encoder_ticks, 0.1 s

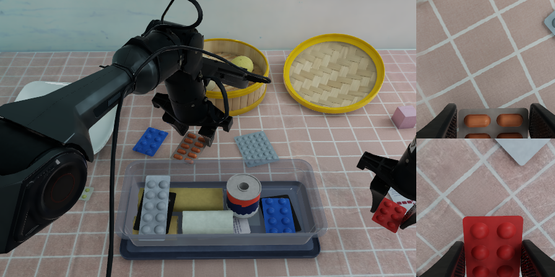R joints 9 97 -60 2 56 49, 299 -248 62, 0 0 -100, -64 -77 0, 37. L joints -28 134 -120 -1 65 1, 475 49 59, 21 -12 -97, -47 -88 0, 47. Camera 19 40 526, 69 -2 -73, -2 -100 0
2146,3150,1364,2065,2689,2605,37,1731,3571,677,2041,2784,2058,47

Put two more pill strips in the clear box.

2146,3150,1364,2065,2689,2605,0,1732,3567,676,2038,2784,2060,2
